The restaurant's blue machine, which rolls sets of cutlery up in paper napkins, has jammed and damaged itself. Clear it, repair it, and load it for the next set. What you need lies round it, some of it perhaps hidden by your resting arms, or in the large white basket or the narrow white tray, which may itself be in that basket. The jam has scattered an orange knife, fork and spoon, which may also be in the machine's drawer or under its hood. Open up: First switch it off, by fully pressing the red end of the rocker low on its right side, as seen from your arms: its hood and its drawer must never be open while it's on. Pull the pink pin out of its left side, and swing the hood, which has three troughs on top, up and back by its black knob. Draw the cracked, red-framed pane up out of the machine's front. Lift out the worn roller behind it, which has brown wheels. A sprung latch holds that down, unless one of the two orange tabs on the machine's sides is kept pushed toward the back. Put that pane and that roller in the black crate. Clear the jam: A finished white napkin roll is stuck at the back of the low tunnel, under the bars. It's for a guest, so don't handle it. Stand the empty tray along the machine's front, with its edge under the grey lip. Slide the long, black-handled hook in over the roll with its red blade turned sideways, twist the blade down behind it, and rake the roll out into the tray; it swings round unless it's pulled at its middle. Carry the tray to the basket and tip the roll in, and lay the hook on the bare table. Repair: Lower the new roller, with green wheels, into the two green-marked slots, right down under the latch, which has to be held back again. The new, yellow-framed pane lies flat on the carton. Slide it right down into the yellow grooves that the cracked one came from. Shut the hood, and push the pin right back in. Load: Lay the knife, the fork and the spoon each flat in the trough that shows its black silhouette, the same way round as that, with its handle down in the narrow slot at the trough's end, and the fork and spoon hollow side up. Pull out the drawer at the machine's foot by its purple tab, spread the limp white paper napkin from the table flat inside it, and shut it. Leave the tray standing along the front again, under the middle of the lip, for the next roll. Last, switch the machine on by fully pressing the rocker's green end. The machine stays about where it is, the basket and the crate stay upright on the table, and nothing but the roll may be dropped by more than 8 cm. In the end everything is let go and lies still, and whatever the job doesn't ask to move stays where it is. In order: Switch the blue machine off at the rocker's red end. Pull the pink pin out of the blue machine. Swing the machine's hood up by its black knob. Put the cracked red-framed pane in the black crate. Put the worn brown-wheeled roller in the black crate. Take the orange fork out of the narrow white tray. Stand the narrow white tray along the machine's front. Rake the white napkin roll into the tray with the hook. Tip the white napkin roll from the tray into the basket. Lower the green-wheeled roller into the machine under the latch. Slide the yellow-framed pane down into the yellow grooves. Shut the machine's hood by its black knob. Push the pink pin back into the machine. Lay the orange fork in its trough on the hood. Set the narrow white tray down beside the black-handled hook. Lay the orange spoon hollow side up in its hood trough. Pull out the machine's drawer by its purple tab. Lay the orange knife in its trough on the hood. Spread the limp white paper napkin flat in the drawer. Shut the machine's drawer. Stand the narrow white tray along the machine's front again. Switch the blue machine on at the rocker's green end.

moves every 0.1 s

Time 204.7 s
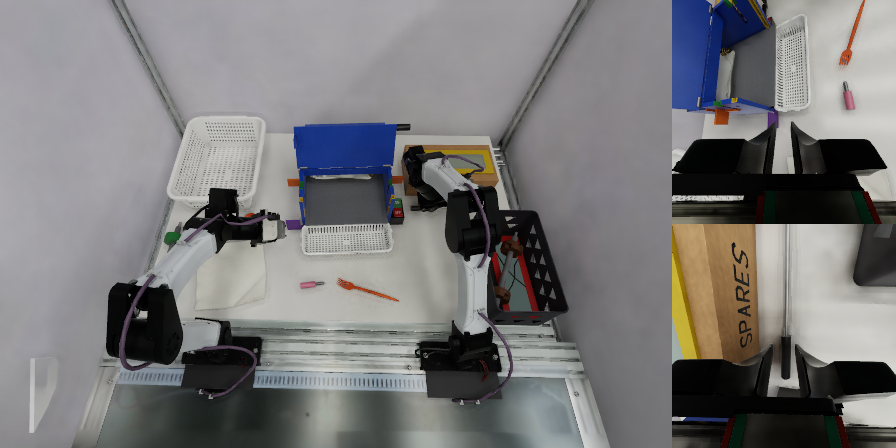C558 R575732411558580516505517402034 L465705371583549526505541409020

R500513500
R500510499
R500509498
R500510498
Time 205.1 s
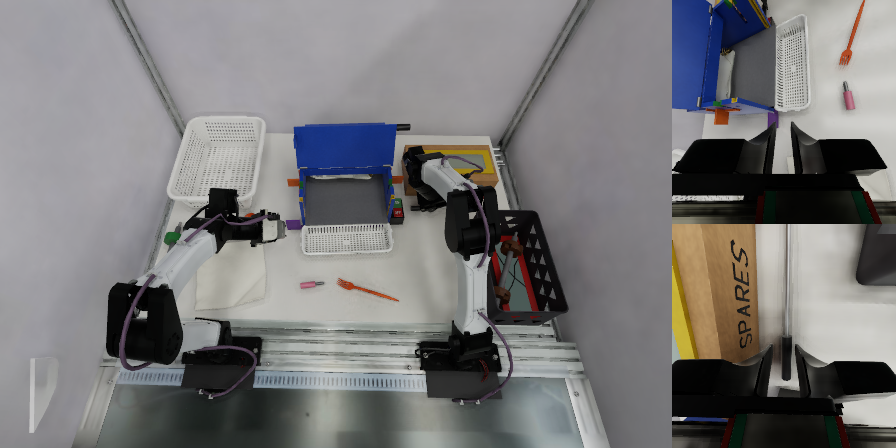C558 R575733411558580517505517402034 L465705371583549526505541409020

R500510498
R500509498
R500506499
R500502500
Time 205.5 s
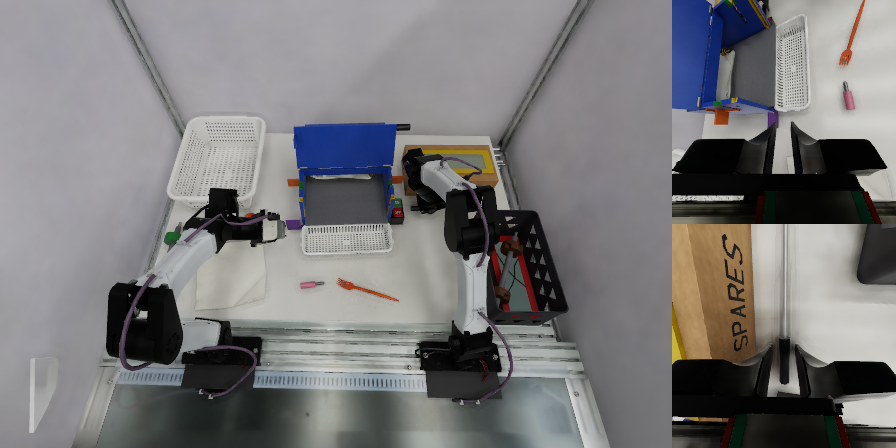C558 R576735411558580516505516401034 L465705371583549526505541409020

hold
hold
R500501500500500500466
R500501500500500500466
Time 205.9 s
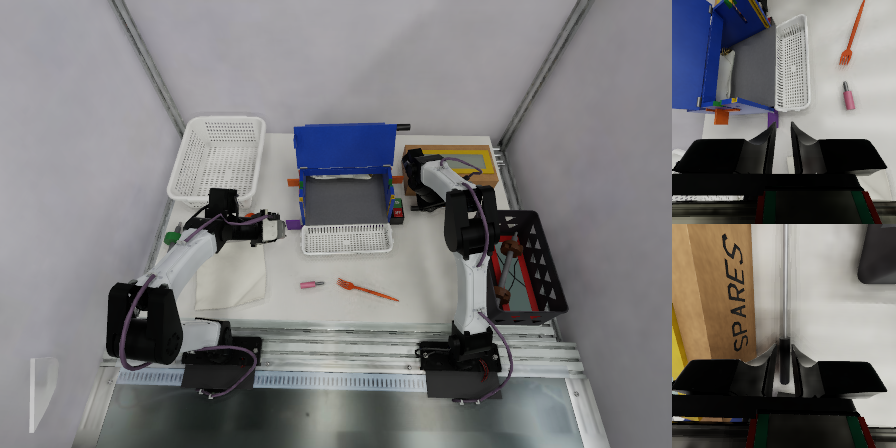C558 R576735411558580516504516401020 L465705371583549526505541409020

R500501500500500500479
R500500500499499500484
R500500500499499500484
R500500500499499500484
R499491499
R500482497
R500472495
R499462493
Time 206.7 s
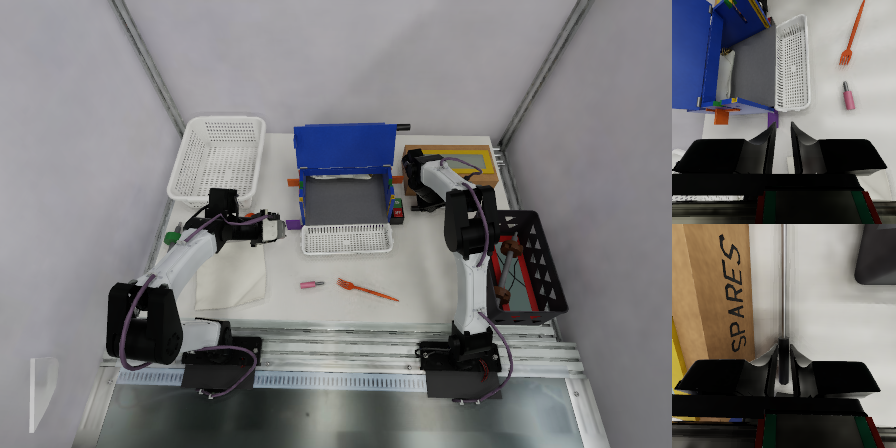C558 R576735410558580514504514401018 L465705371583549526505541409020

R499446492
R498431493503500501490
R498419492505500501490
R497429493506499502490
